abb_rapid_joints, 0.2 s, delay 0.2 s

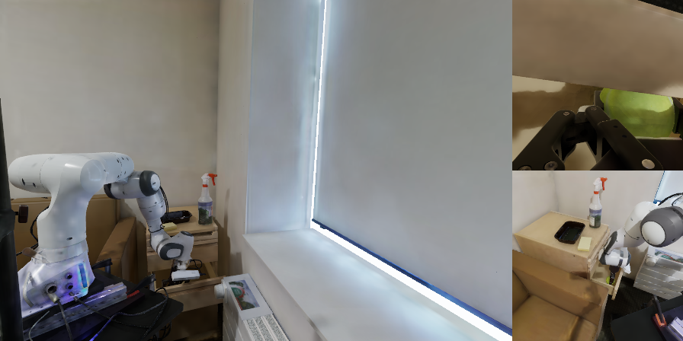R joints 20 91 -9 -74 44 151 -85, 523 115 -299, -16 14 -98, -86 46 21, 59. Camera -369 -813 534, 88 46 -13, 46 -88 3
MoveAbsJ [20.2,90.8,-8.7,-74.0,44.2,151.1,-85.1], vmax, fine, tool0;
g_MoveTo 59.3;

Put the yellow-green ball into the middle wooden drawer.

MoveAbsJ [19.2,92.6,-7.3,-70.9,44.2,152.5,-84.0], vmax, fine, tool0;
g_MoveTo 19.1;
